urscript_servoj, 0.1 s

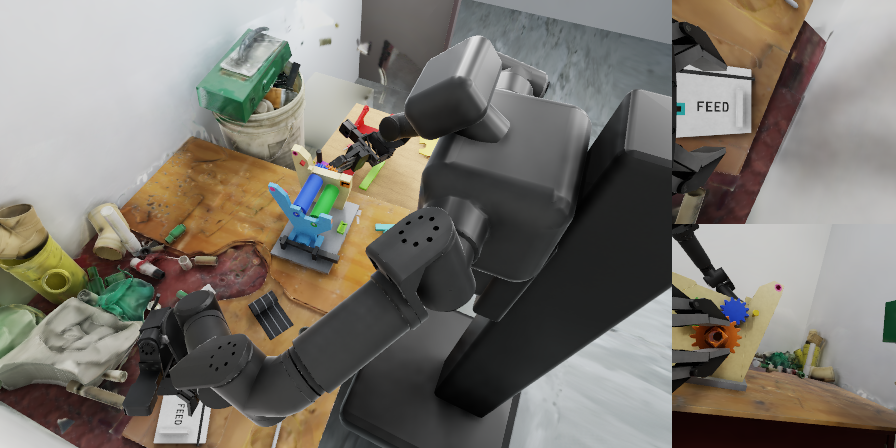R joints -14 -39 26 -55 -73 39 78, 390 -237 90, 38 91 17, 30 5 -95, 27. L joints -66 58 -98 -84 162 -65 74, 397 531 84, -17 48 -86, 89 44 7, 85. Camera -1 540 1028, 25 -52 -82, -90 -44 0
servoj([-0.2417, -0.6725, 0.4467, -0.9635, -1.2815, 0.6862, 1.3620]) # right
rq_move(191) # right
servoj([-1.1553, 1.0090, -1.7116, -1.4692, 2.8260, -1.1342, 1.2843]) # left
rq_move(53) # left

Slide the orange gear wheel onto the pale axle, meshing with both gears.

servoj([-0.2326, -0.6696, 0.4412, -0.9792, -1.2874, 0.6835, 1.3411]) # right
rq_move(255) # right
